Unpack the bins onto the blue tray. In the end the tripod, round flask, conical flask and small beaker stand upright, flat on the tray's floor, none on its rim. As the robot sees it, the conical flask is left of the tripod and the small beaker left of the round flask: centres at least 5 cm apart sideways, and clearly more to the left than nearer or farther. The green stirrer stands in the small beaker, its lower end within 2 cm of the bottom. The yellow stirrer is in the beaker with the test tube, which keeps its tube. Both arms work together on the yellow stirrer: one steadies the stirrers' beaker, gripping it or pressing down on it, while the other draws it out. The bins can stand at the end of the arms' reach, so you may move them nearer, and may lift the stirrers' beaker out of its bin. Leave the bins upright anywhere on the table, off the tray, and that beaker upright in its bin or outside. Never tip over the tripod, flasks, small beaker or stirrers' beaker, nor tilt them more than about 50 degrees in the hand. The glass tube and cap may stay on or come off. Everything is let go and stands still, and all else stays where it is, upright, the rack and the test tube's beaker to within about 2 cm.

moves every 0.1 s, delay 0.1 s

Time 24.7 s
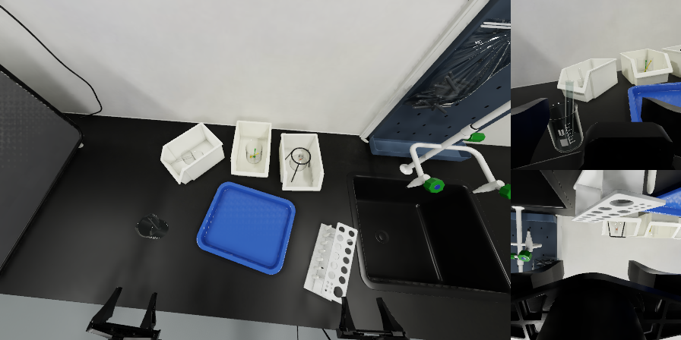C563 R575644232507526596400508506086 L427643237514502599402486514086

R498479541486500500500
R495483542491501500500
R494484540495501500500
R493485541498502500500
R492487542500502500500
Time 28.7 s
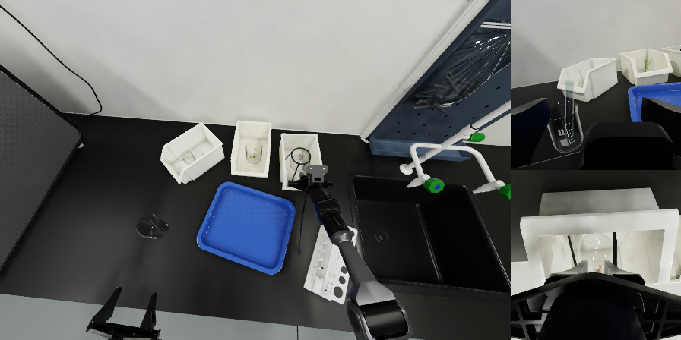C563 R553666332499559580400496502022 L427643237514502599402486514086

R505442500510501500500
R504451500509500501500
R503467499506500501500
R501484499
R499495499
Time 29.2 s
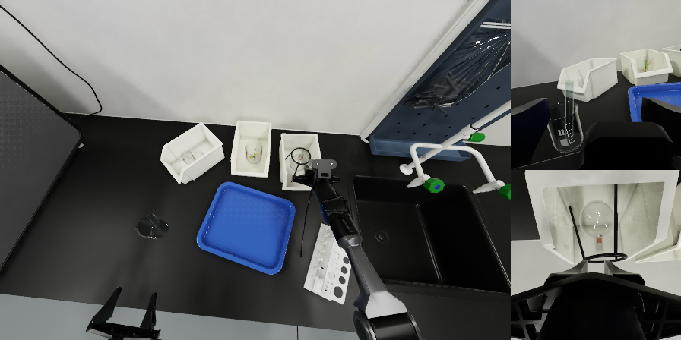C563 R555652332500552585400496502022 L427643237514502599402486514086

hold
hold
hold
hold
R488510498
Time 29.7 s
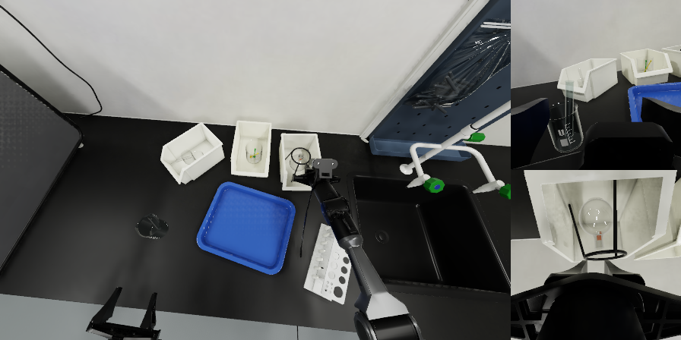C563 R555652332499552586400495502022 L427643237514502599402486514086

R479519496
R481517496
R481518504501500500500
R485520510
R490523513
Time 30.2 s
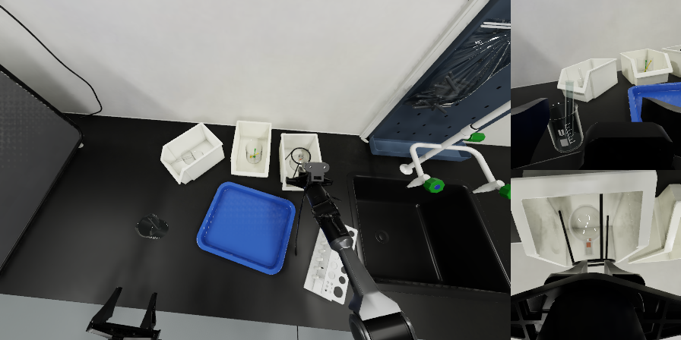C563 R549657332500551586400494503022 L427643237514502599402486514086

R493519511
R495515510
R496512510
R497511509
R498510507
